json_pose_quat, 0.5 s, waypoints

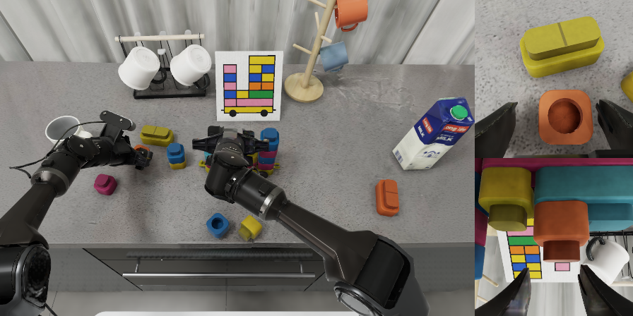R 420 11 147, 82 -3 -57, 3 100 -1, 44. L 445 262 44, 59 -25 -77, -39 -92 0, 65. Camera -3 5 697, 55 -1 -84, 0 -100 1
{"right": {"position": [0.420, 0.011, 0.147], "rotation": [0.462, 0.013, 0.887, -0.012], "gripper": 0.044}, "left": {"position": [0.445, 0.262, 0.044], "rotation": [0.067, 0.920, -0.190, 0.335], "gripper": 0.065}}

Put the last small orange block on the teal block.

{"right": {"position": [0.395, 0.002, 0.165], "rotation": [0.413, 0.145, 0.897, 0.069], "gripper": 0.045}, "left": {"position": [0.444, 0.258, 0.028], "rotation": [0.069, 0.921, -0.195, 0.331], "gripper": 0.064}}
